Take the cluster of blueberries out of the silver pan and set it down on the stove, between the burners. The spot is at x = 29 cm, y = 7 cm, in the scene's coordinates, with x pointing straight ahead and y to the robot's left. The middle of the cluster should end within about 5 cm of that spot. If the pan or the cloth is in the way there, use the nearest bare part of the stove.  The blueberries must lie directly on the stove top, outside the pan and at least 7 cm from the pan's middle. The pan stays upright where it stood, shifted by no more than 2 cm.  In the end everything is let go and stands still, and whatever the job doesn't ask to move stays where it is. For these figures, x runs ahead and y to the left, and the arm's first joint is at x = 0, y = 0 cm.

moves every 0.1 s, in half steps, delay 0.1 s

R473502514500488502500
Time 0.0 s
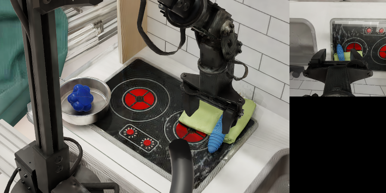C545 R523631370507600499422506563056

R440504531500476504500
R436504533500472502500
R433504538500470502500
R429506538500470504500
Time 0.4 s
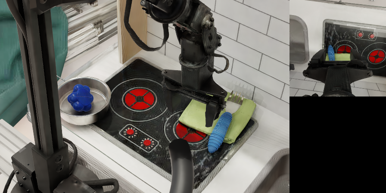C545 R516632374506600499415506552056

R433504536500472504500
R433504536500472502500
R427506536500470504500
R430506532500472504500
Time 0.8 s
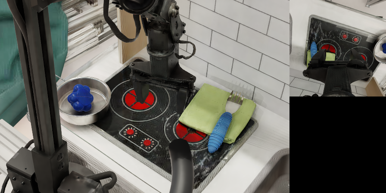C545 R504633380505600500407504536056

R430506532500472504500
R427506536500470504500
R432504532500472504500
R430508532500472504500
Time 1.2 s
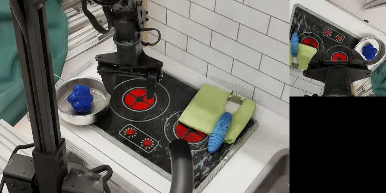C545 R494633386503600502402503521056

R430510532498472504500
R432512528498474504500
R453510516498482502500
R463512511498484502500
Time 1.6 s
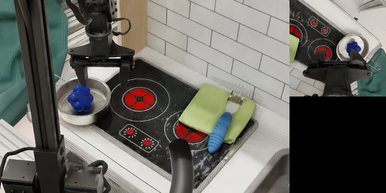C545 R482634392501600503400501504056

R463514513498486502500
R463516513498486502500
R467514511498488502500
R471512508500488502500
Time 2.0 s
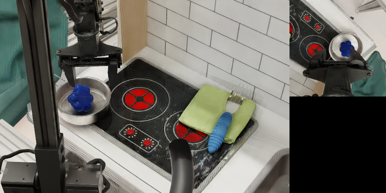C545 R478635394501600502400501497056

R473512508500490502500
R475510508498490502500
R477510508498490502500
R474510506498490502500
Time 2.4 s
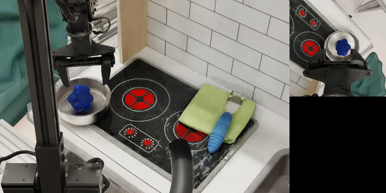C545 R475637396500600502400500492056

R476510502498492502500
R482508499
R486504501
R488504501
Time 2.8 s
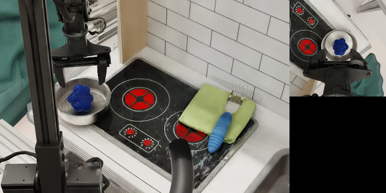C545 R473637396500600501401500490056

R488504501
R492504499
R494502498
hold
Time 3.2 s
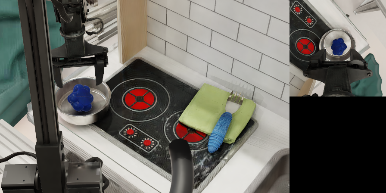C545 R472638397499600501401499488056

hold
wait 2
R500528496
R502556494
R501560492
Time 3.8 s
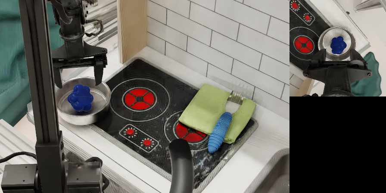C545 R472641398499600504401499488056

R501550488
R501532492
R500522494
R500510494498500500494
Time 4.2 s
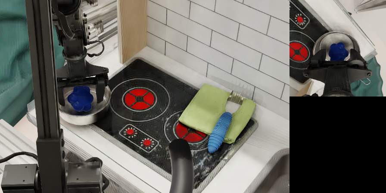C545 R472649397499600502401499488056

R502504496500500500494
R502500498500500500488
R500500496500500500488
R500500496498500500488
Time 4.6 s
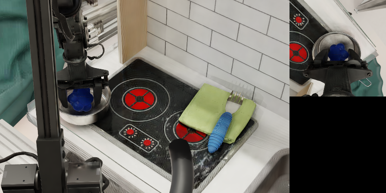C545 R472650397499600503401499488045

R502500496498500500488
R500500496498500500494
R500500498500500500494
R502482498500500500494
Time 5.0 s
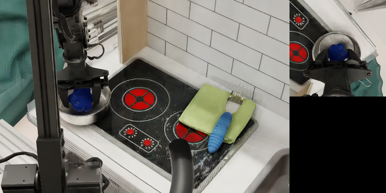C545 R472650397499600503401499488043

R502464498500500500504
R506440496
R508418505
R507444507
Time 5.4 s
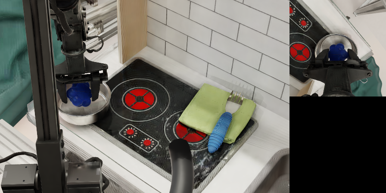C545 R472644395499600499401499487043

R505476508
R502492506
R502494506
R502492506
R502492506
R502494504
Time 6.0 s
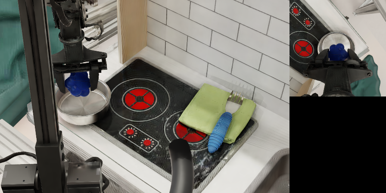C545 R472639395499600500401499487043

R502496502
hold
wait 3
R530500500500490500500
R560500497500478500500
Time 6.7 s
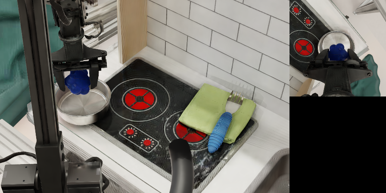C545 R472639396499600501401499483043

R554500498500490500500
R556500496500492500500
R566502495498480500500
R554502496498492500500
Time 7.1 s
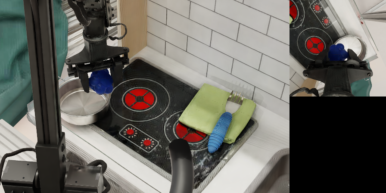C545 R483638395499600501405499467043

R556502496500492500500
R566504495500478500500
R554504496498490500500
R556504494498492500500
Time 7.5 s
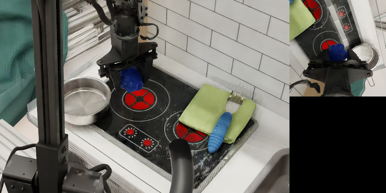C545 R495637395500600503410501456043

R565508491498480500500
R552508492498490500500
R535528491496492502500
R526544494496484502500
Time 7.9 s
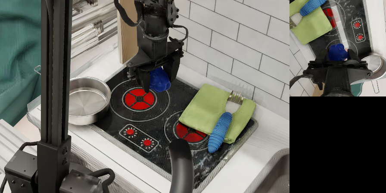C545 R505637395500600502416502445043

R524548494498488502500
R516530497
R508526497
R504528500
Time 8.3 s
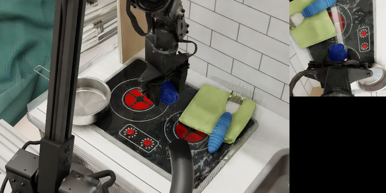C545 R508643394499600500421500438043

R502530498
R502526498
R502524498
R502524498
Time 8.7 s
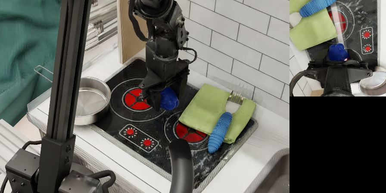C545 R508647394499600501421500438043

R500524498
R502524496
R500518496
R500512498
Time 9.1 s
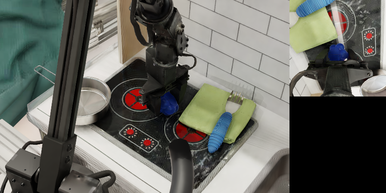C545 R508650394499600501421500438043

R502508498
R500508498
R500508498
R500508498
R502506498
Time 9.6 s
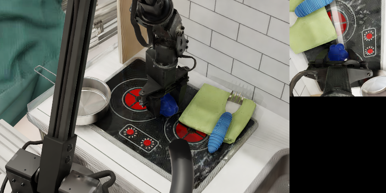C545 R508651394499600501421500438043

hold
hold
R500502498498500500514
R500502500500500498508
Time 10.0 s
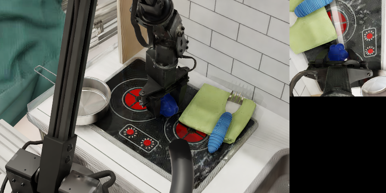C545 R508651394499600501421500439045

hold
hold
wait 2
R500470498
R500442500
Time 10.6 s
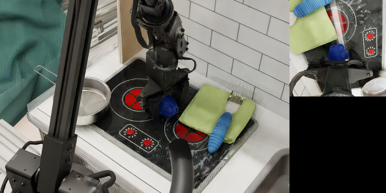C545 R508651394499600500421500439051

R500408502500500500505
R502384504502500500505
R505422508
R504470506506500498500
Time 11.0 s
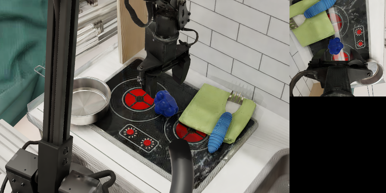C545 R508635394498600499421498439055

R502494498
hold
hold
hold
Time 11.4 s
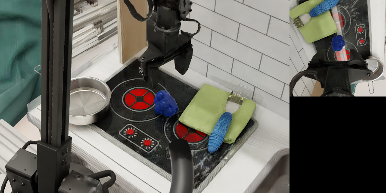C545 R508633394499600501421500439055

hold
hold
hold
hold
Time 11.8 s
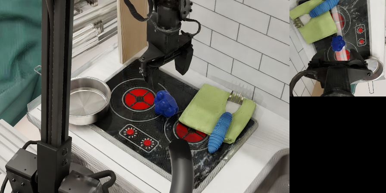C545 R508633394499600501421500439055

hold
hold
hold
hold
